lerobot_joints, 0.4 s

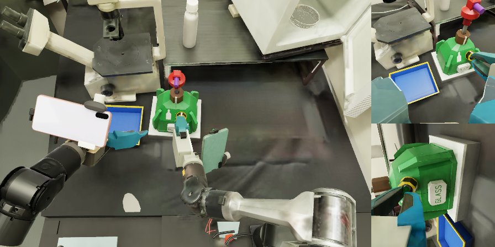R joints 69 86 -44 -79 58 -9, 356 -51 146, 88 -1 -47, -47 7 -88, 4. L joints -28 59 -65 7 48 134, 322 120 258, 73 -37 -57, -46 -89 -2, 26. Camera -2 10 846, 45 -10 -89, -12 -99 5
{"right_j1.pos": 69.4, "right_j2.pos": 86.2, "right_j3.pos": -43.8, "right_j4.pos": -79.4, "right_j5.pos": 57.6, "right_j6.pos": -8.9, "right_grip.pos": 3, "left_j1.pos": -27.6, "left_j2.pos": 58.8, "left_j3.pos": -65.5, "left_j4.pos": 6.6, "left_j5.pos": 47.7, "left_j6.pos": 133.6, "left_grip.pos": 19}

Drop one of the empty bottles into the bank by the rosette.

{"right_j1.pos": 68.2, "right_j2.pos": 87.0, "right_j3.pos": -43.4, "right_j4.pos": -81.3, "right_j5.pos": 56.6, "right_j6.pos": -7.1, "right_grip.pos": 0, "left_j1.pos": -28.0, "left_j2.pos": 58.8, "left_j3.pos": -65.7, "left_j4.pos": 7.0, "left_j5.pos": 47.5, "left_j6.pos": 132.5, "left_grip.pos": 19}
